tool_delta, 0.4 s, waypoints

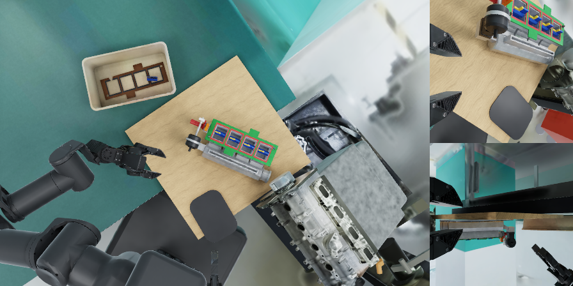R -5 1515 -335, 0 0 100, 0 -100 0, 35. L -188 1396 -9, 65 74 -17, -26 0 -97, 55. Camera 1532, 0 100 5, 100 0 0

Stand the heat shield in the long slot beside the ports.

R501501557500500500499 L500500500500500500499
